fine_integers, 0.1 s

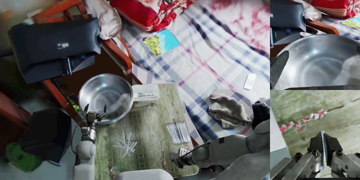R 203 -224 78, 7 25 -97, 96 -27 0, 7. L 540 215 228, 95 -13 -28, -13 -99 3, 100. Camera 75 16 1336, 44 -3 -90, -6 -100 0
20305,-22381,7792,-23598,-17936,-3132,694,53994,21455,22766,24391,-1277,18172,10040

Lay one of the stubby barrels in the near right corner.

18725,-25402,6322,-24130,-17372,-3258,0,53994,21455,22765,24391,-1277,18172,10040
